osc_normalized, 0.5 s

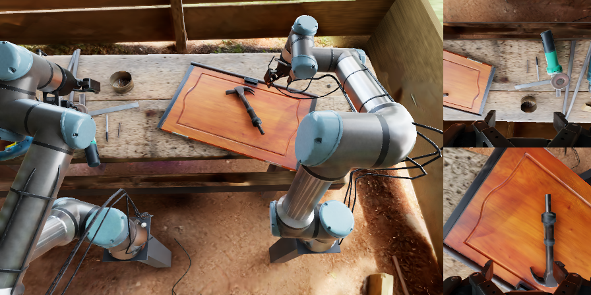R 568 -255 202, 9 8 -99, -24 97 6, 88. L 372 424 420, 49 0 -87, 1 100 0, 88. Camera -194 25 1074, 47 -3 -88, -4 -100 1

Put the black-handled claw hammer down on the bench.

[0.014, 0.414, -0.411, -0.082, 0.071, 0.090, -1.00, 0.000, 0.000, 0.000, 0.000, 0.000, 0.000, -1.00]
